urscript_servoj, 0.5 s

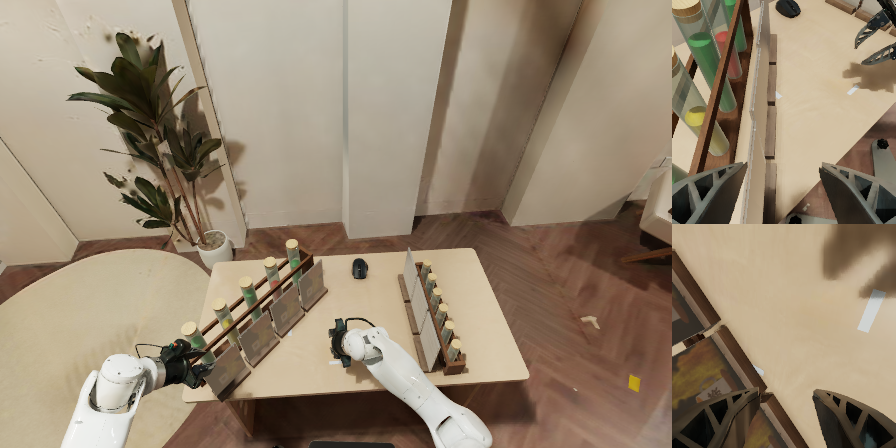R joints -49 -72 41 -92 144 -28 -65, 496 63 126, 41 45 -79, -83 -19 -53, 40. L joints -5 23 -2 -111 -55 39 -55, 350 394 301, 54 -42 -73, -62 -79 0, 43. Camera -59 8 1243, 71 3 -71, 3 -100 -2
servoj([-0.8623, -1.2563, 0.7075, -1.6067, 2.5071, -0.4916, -1.1387]) # right
rq_move(135) # right
servoj([-0.0845, 0.3998, -0.0352, -1.9360, -0.9516, 0.6736, -0.9545]) # left
rq_move(125) # left

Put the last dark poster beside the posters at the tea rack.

rq_move(136) # right
servoj([-0.0518, 0.4138, -0.0764, -1.9545, -0.9617, 0.6795, -0.9545]) # left
rq_move(124) # left
